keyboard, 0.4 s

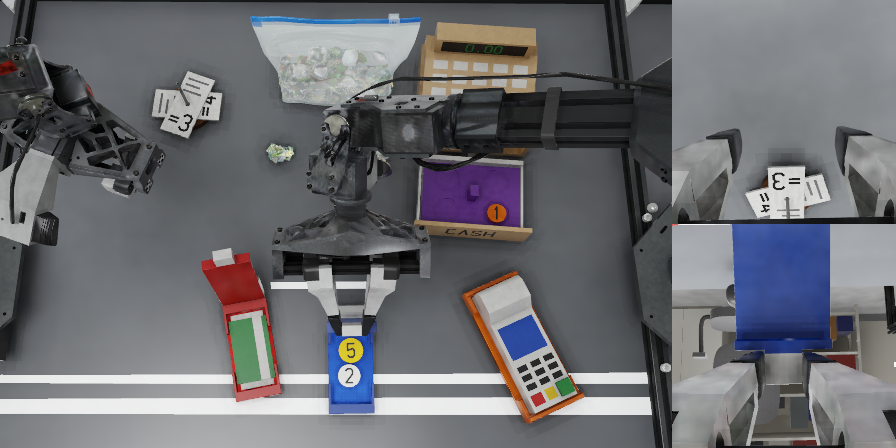R 10 689 95, 1 63 -78, 100 -1 1, 20. L -258 695 262, -1 100 0, -94 -1 35, 54. Camera 826, -1 96 28, 100 1 0

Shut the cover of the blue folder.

R> f14 s32 i15 x20
